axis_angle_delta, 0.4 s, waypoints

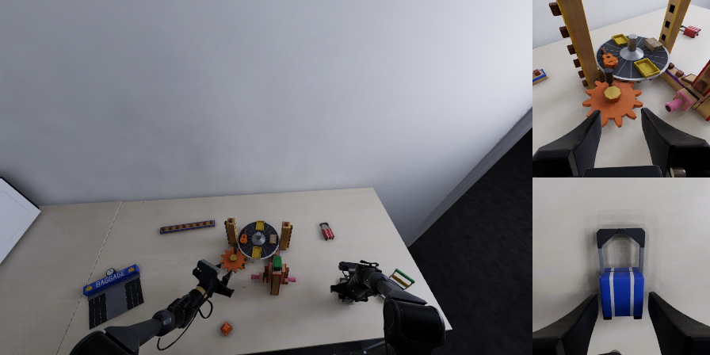R 220 -344 21, -3 0 -100, -12 -99 0, 54. L 296 133 118, 74 -44 -51, -50 -86 2, 44. Camera -40 7 971, 69 -4 -72, -3 -100 2

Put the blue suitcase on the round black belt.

right position: 0.3 -0.2 -0.7; rotation: -0.12 -0.99 0.04 1.6; gripper: 5.5
left position: 0.1 0.0 0.1; rotation: -0.87 -0.31 -0.38 0.4; gripper: 4.5
